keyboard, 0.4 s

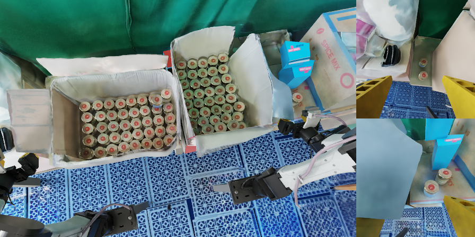R 480 836 284, -19 53 83, 98 9 17, 94. L -552 723 101, -22 56 80, 95 -6 30, 94. Camera 992, 0 95 32, 100 0 0

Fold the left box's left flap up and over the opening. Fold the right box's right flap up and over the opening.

R> d19 r53 s1 L> d43 r36 w10 k1
